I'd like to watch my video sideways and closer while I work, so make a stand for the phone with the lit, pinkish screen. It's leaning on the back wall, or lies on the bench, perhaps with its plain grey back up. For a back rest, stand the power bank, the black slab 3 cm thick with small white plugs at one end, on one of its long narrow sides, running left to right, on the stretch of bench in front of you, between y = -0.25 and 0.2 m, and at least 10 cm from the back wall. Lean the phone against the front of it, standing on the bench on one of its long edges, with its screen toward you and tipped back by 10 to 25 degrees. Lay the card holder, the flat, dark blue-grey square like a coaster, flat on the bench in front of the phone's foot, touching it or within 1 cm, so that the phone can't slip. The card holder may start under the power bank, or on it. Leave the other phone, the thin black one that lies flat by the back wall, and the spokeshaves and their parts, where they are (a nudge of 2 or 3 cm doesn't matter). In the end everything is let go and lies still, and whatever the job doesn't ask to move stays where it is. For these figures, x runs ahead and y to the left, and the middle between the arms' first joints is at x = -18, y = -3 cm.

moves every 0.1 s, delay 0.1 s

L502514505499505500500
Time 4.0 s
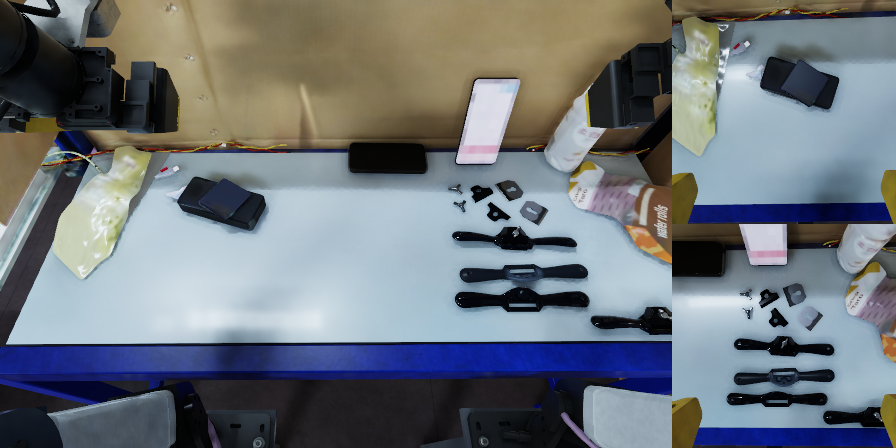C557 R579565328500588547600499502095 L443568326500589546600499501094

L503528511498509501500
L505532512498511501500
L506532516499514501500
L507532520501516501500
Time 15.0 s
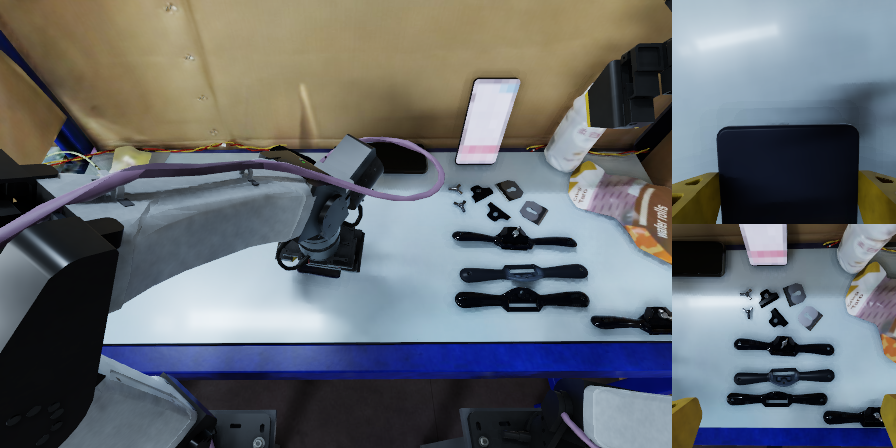C557 R579565328500588547600499502095 L496632321500596527599503487067

L520493505508487495490
L516494510508490495490
L515497511508492495490
L515498509507495496490
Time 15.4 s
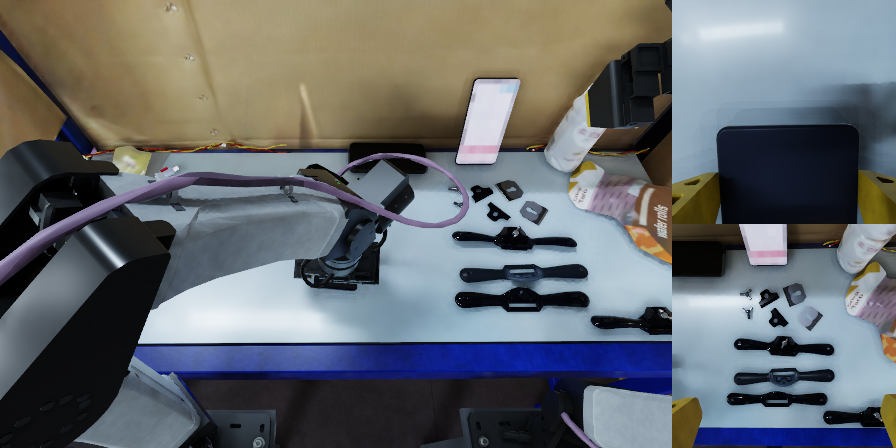C557 R579565328500588547600499502095 L501636318497596527600504497068

L512496509507496496490
L509495509506497496490
L507496509506498496490
L506497509505498497490
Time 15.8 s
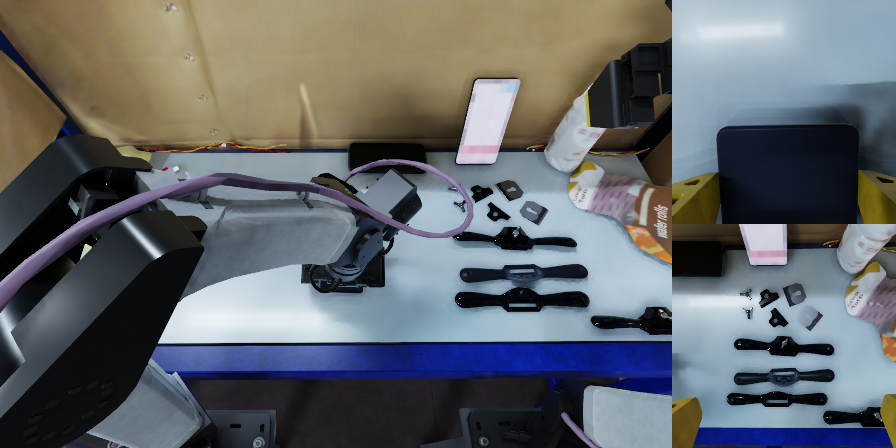C557 R579565328500588547600499502095 L503638318497596529600503500068

L506498508505499497490
L505500507504499498490
L504500506504499498490
L503500504503500499490
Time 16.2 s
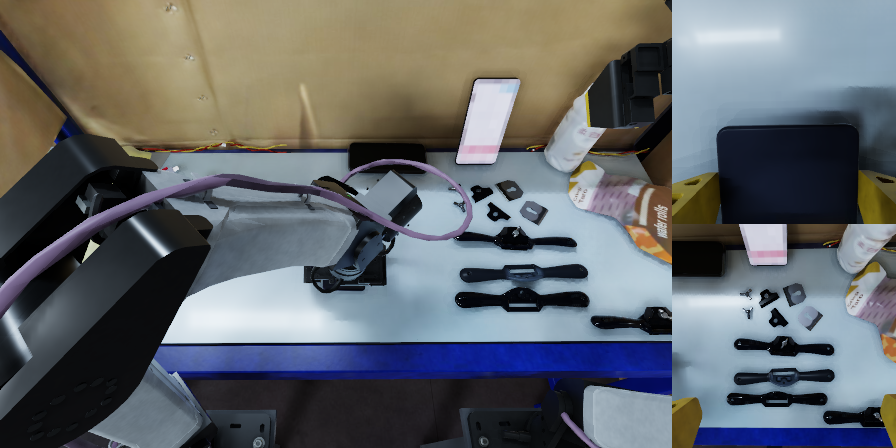C557 R579565328500588547600499502095 L504639319499595532600501501068

L502499503
L501499502
L501499501
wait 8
L501499501501500499518
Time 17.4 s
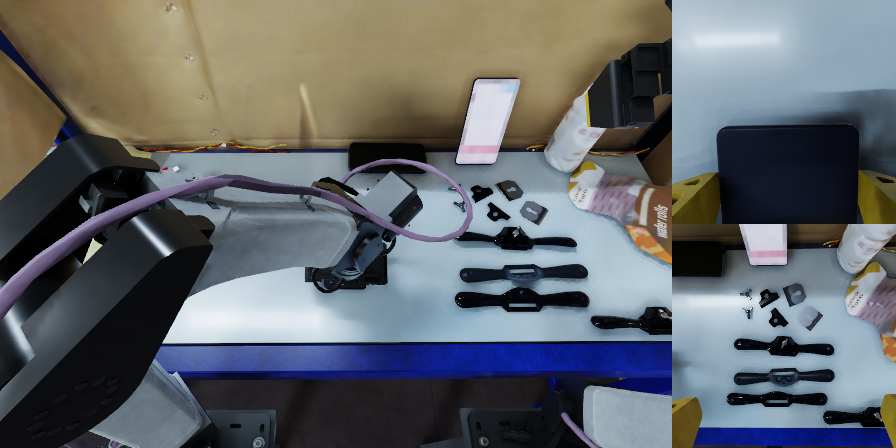C557 R579565328500588547600499502095 L504639320499595532600501501068

L501499501501500499518
L501499501501500499514
hold
hold
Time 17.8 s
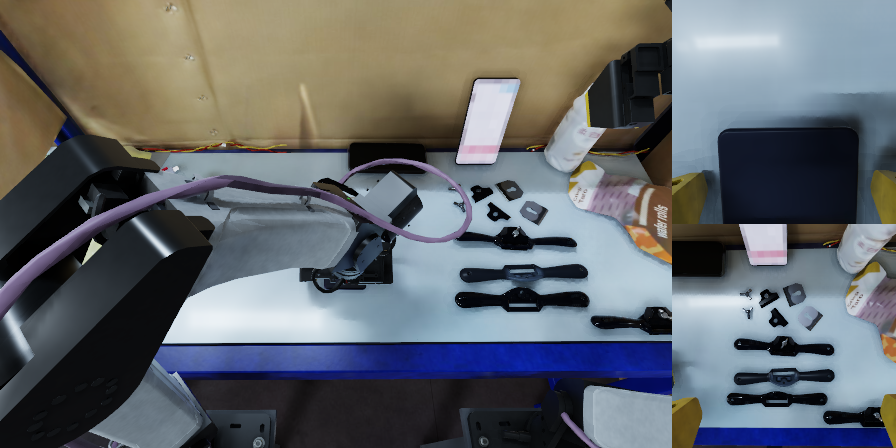C557 R579565328500588547600499502095 L504639320499594534600501501084

hold
L500484489
L499469478499499500500
L487462484497493497511
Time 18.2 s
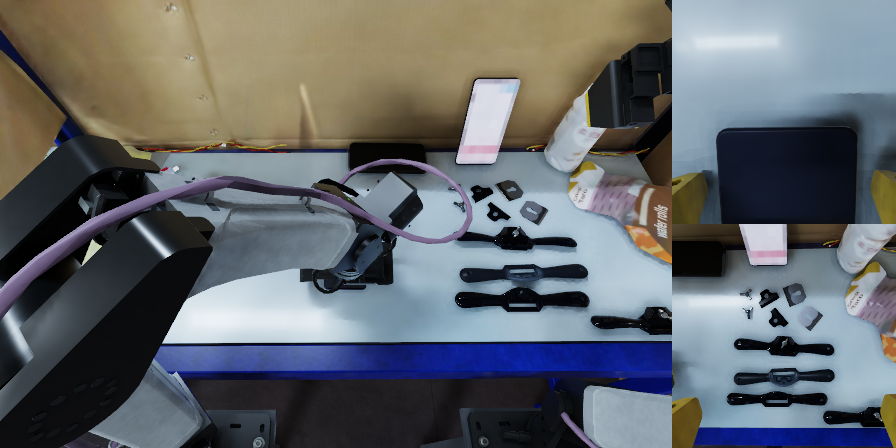C557 R579565328500588547600499502095 L504639319499594533600501501084

L474459498495485494511
L475467508496485494506
L474474515495483493500
L475477518495483492500
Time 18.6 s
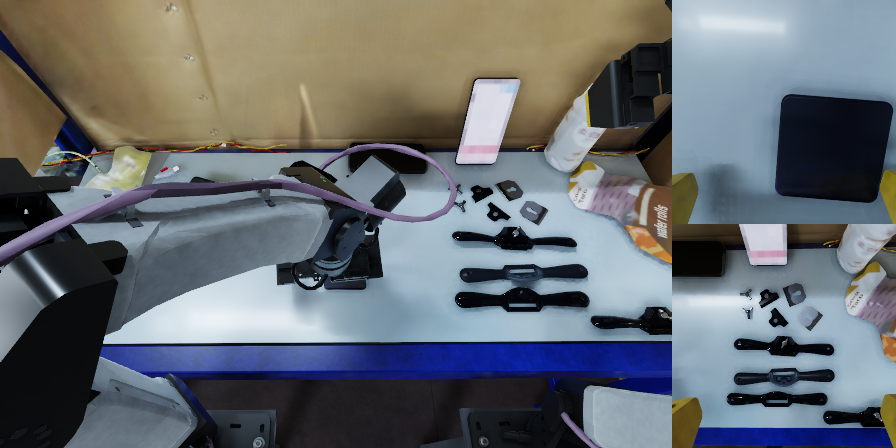C557 R579565328500588547600499502095 L497632316496596527599500512094

L481478518496486491500
L479477522497485491500
L478477522496485490500
L482479520497487492500
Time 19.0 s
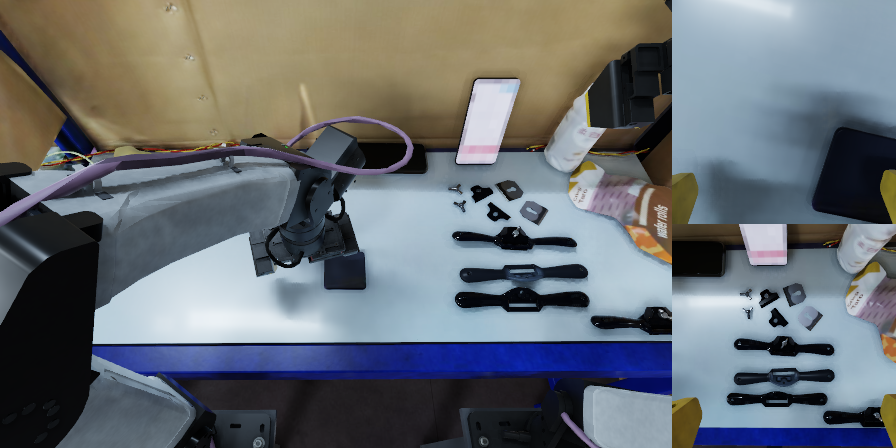C557 R579565328500588547600499502095 L488630321497598520595497530094

L478481521496486492500
L476482521494486492500
L480483519496488493500
L477481521496487493500
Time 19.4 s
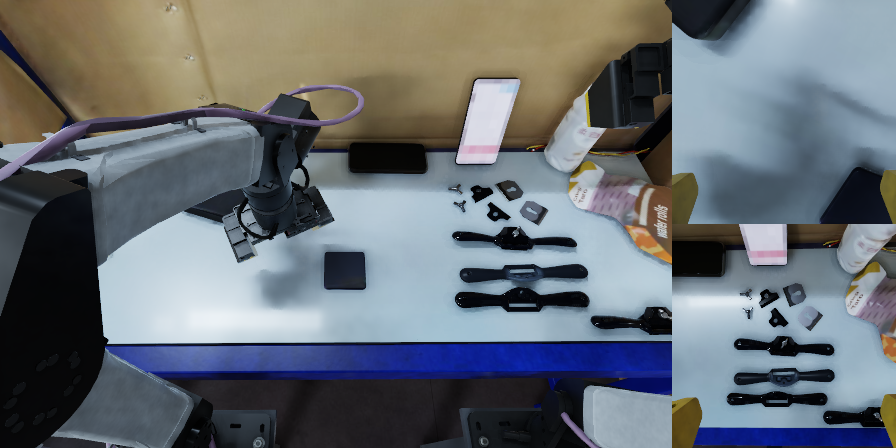C557 R579565328500588547600499502095 L478628327500599513588494547094

L476481520495486492500
L480482518496488493500
L475482520496487493500
L474482519494486492500
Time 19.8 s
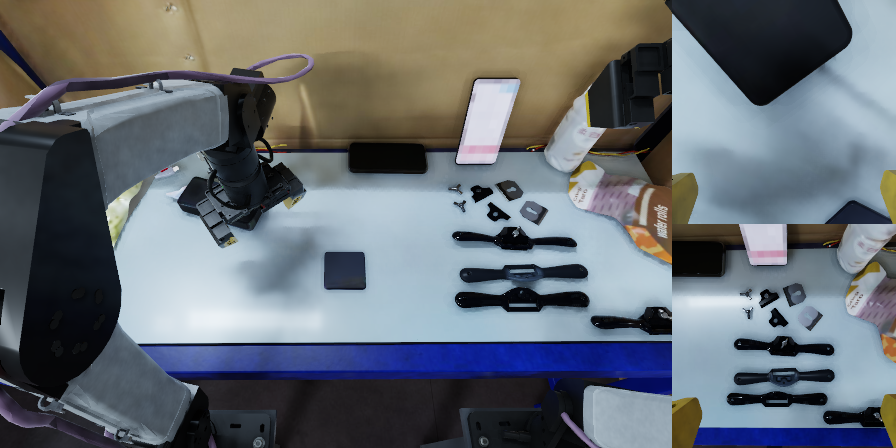C557 R579565328500588547600499502095 L470626333503600507579493561094

L479482518496488493500
L475482519495486493500
L474481517494485493500
L479482516495487494500
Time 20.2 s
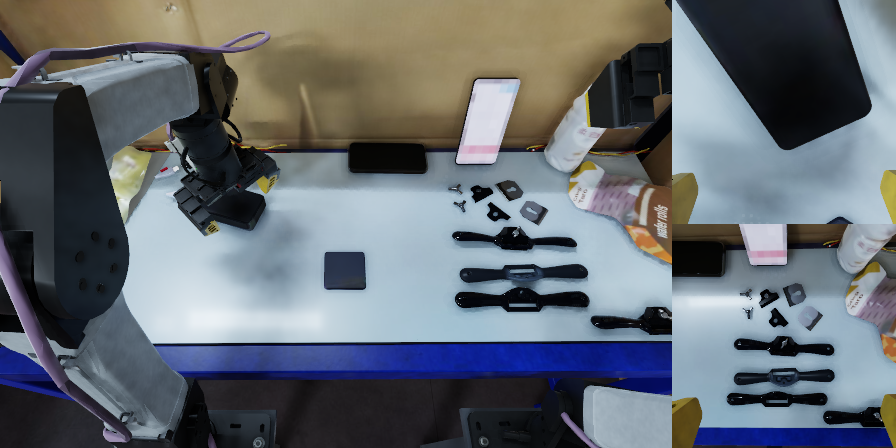C557 R579565328500588547600499502095 L461624339508600502569493572094

L474482516495484494500
L473481515493483493500
L478481514495485493500
L476482513494485494500
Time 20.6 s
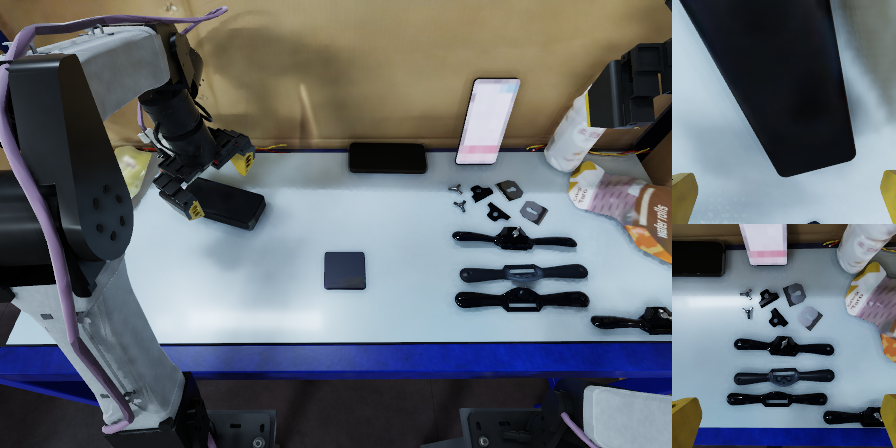C557 R579565328500588547600499502095 L452623346513599497556495583094

L480483508494486494500
L481482511494486494500
L484484507495488495500
L488488503496490496500
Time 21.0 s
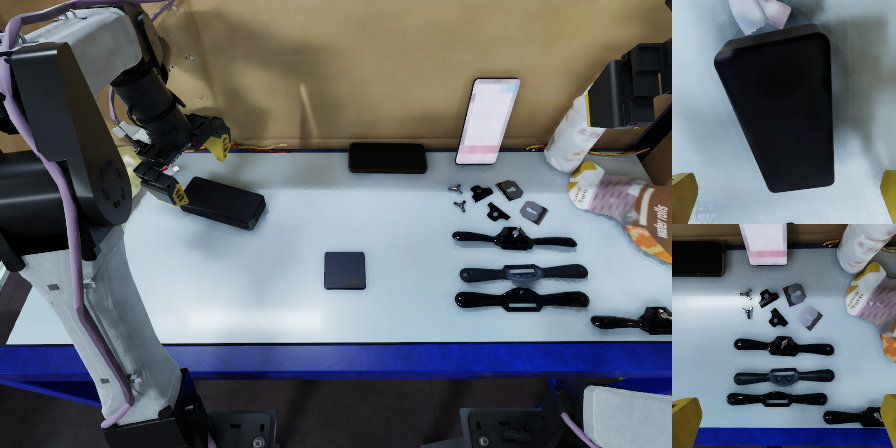C557 R579565328500588547600499502095 L444621351518598494544497590094

L493492501496492496500
L494494502497493496500
L493494504498494497500
L493493504499494497500
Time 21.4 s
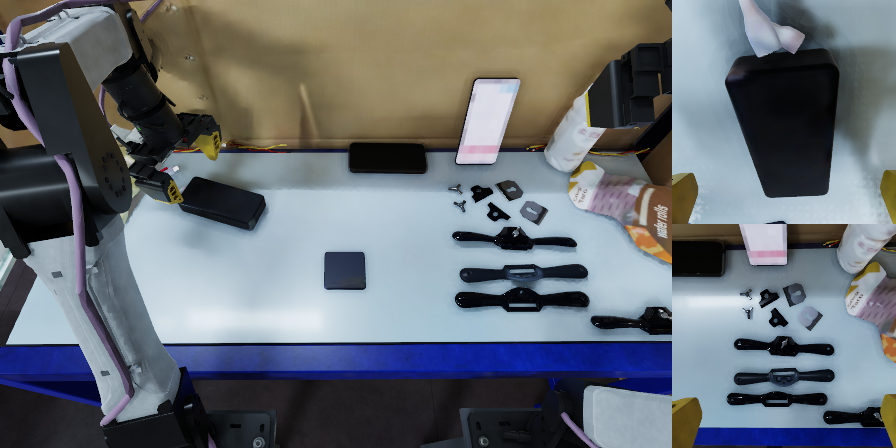C557 R579565328500588547600499502095 L442623352521597491538500593094

L493492504500495498500
L494492504500495498500
L494491503500495498500
L496490503500496498500
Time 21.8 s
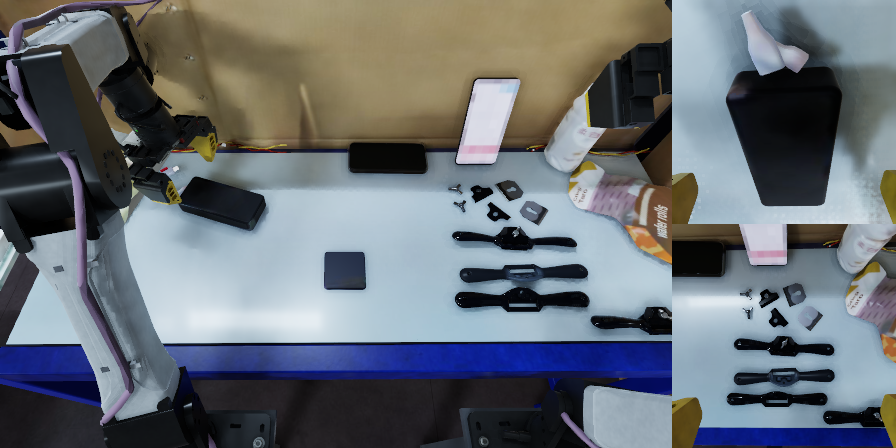C557 R579565328500588547600499502095 L440625353522597490535502594094

L497488502501496498500
L498487501501497498500
L499487501501497499500
L498487501
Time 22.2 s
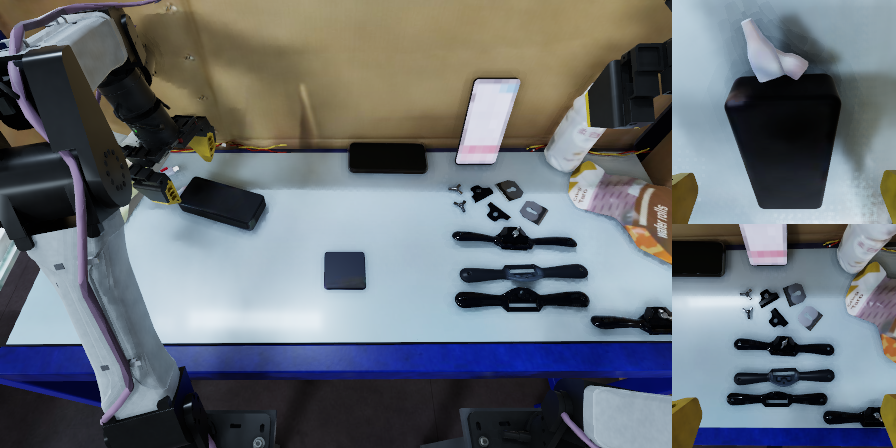C557 R579565328500588547600499502095 L439625354523597490534502594094

L498487501
L499489501
L500492499
L500495499
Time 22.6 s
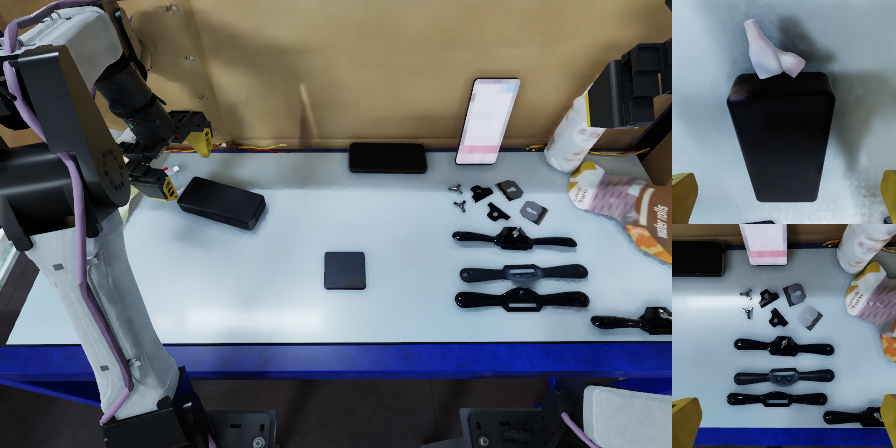C557 R579565328500588547600499502095 L439623354524597491532501595094

L500496500
L500496501
L500497501
L500497501
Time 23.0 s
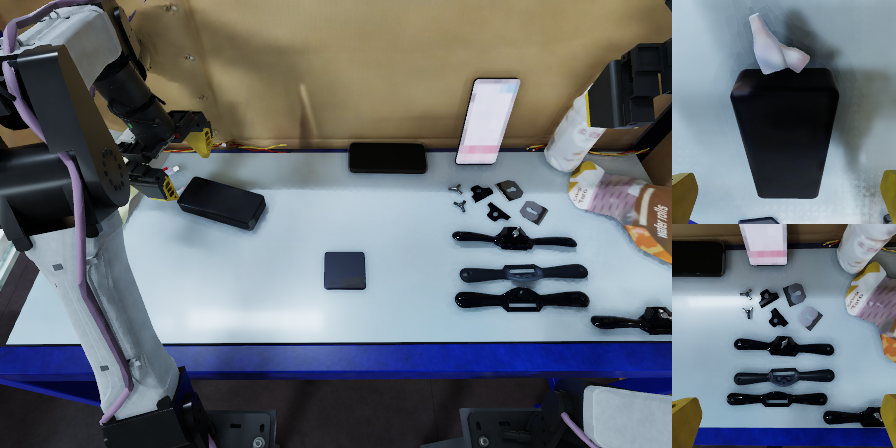C557 R579565328500588547600499502095 L439623354524596490531502595094

L500497501
L500497501
L500497501
L500497501
L500498501
L500498501
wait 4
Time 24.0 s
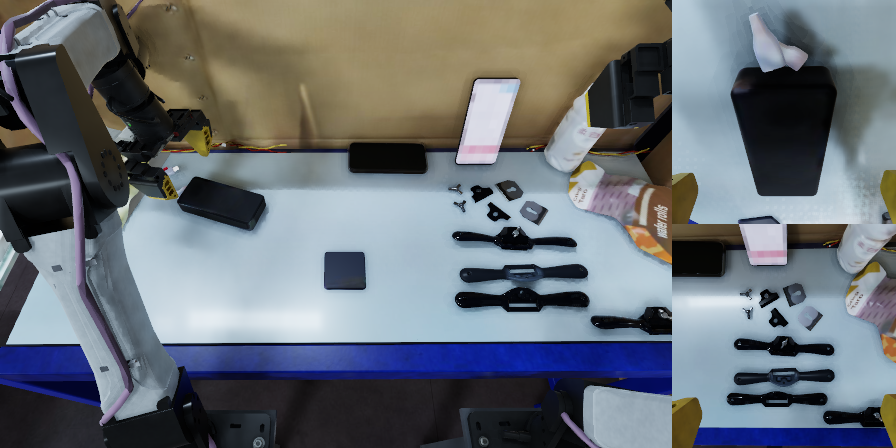C557 R579565328500588547600499502095 L439622354524597491531501595094

hold
L503513498
L506522497
L506523495
L506524498
L506521501
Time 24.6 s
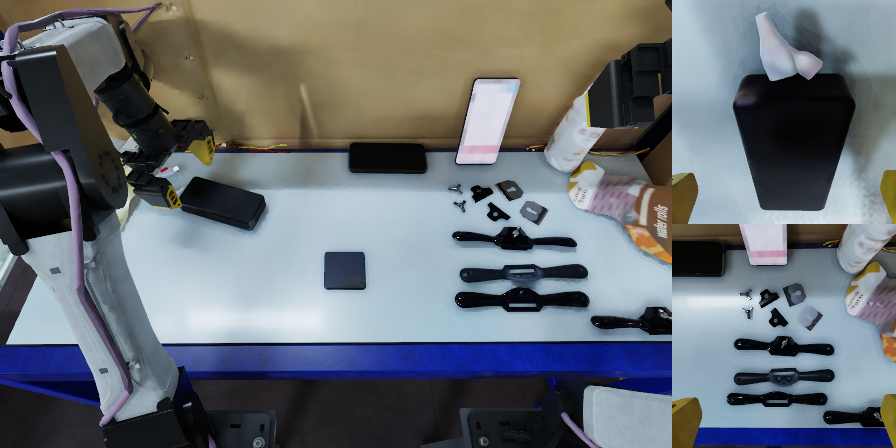C557 R579565328500588547600499502095 L439627352524597491531502595094

L507521500501500500500
L507517500
L506515500
L506512500
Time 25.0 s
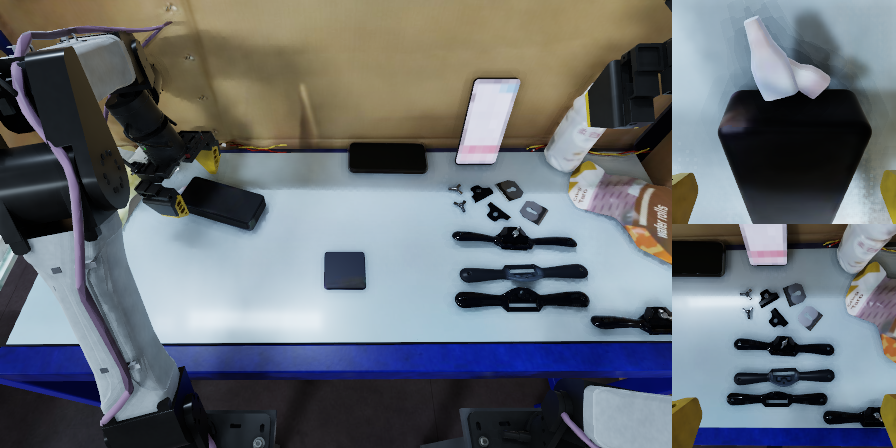C557 R579565328500588547600499502095 L441632352524597492530501595094

L506512499
L506513498
L506511498
L505511497
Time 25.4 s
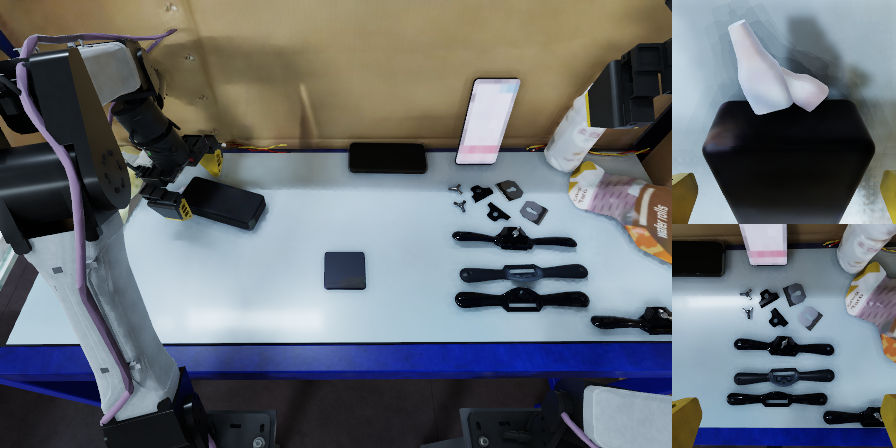C557 R579565328500588547600499502095 L441634353524597493530500595094

L505510497
L505508496499500499460
L505507497499500499460
L505506496498500499475
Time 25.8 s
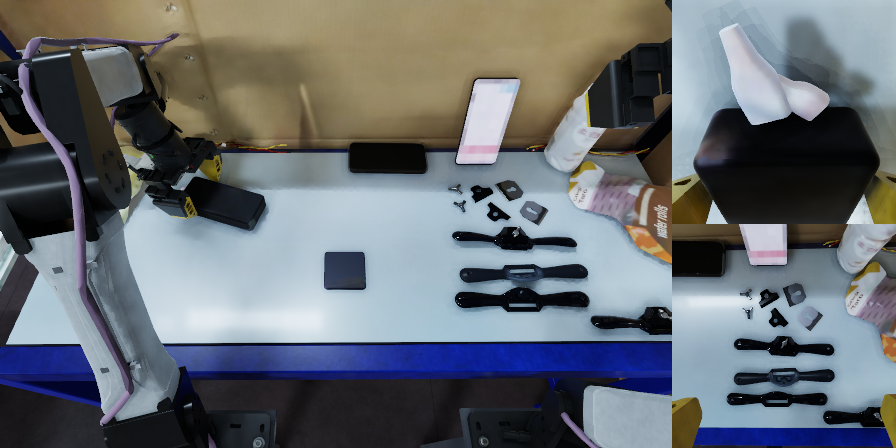C557 R579565328500588547600499502095 L441636353524597493530499595071

L505505497499500499487
L505505497499500499487
L505505497499500499487
L504505498
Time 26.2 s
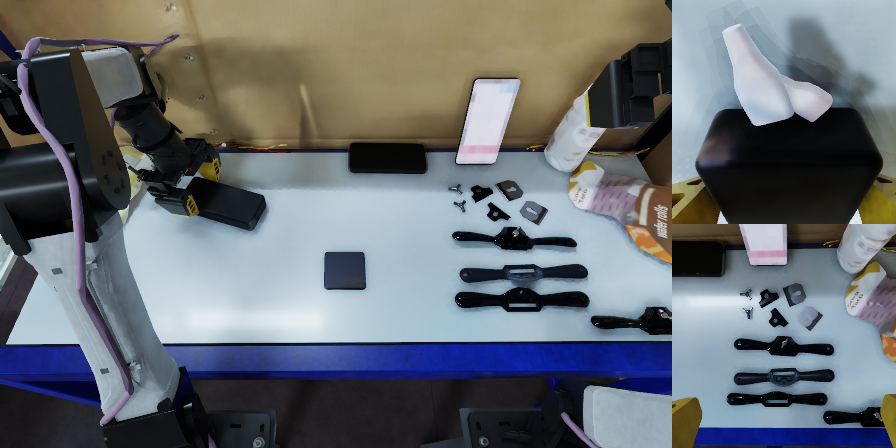C557 R579565328500588547600499502095 L441636352524597494529499596066

L504505498
L504505498
L504505498
L503505498
L503505498
L502505498
L502505498
L502505498
L502505498
L502505498
L502505498
L502505498
R490504502500495502469 L502490498
R480508503499491504469 L502475498
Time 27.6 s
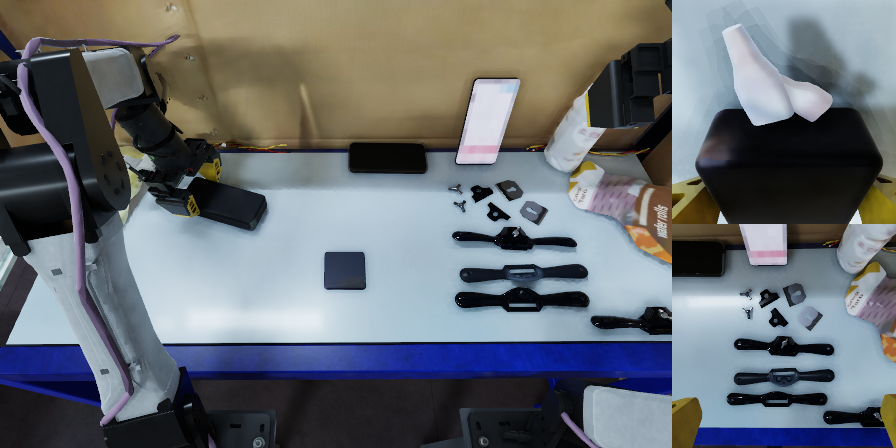C557 R579565328500588547600499502088 L442636352524597494529499596066

R478509503499490505484 L502469498
R468512505499485507500 L505456496505501499490
R463513507499482509500 L507447495512500499490
R466512506500484508500 L507449494513500499490
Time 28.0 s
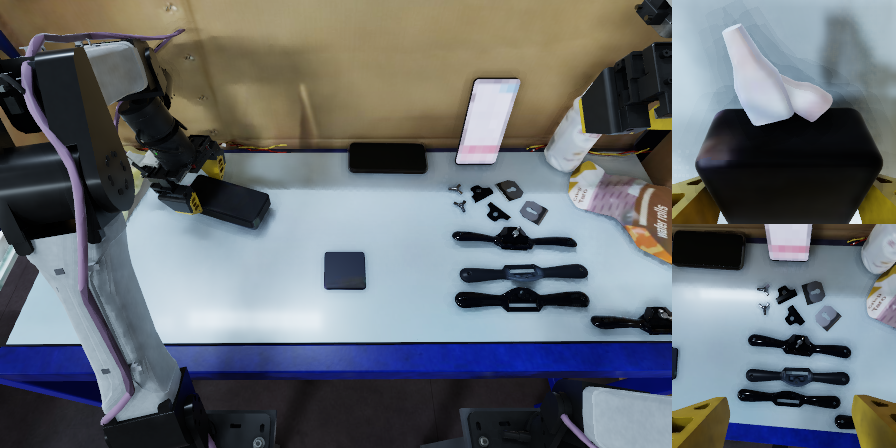C557 R573568328492589545599504511065 L444633351524597493531500595066

R464513507500482509500 L512452494518500498490
R460515508499481510500 L515462496522500497490
R466512508500483509500 L512473497519500497490
R463513508499482509500 L513473502522501497490
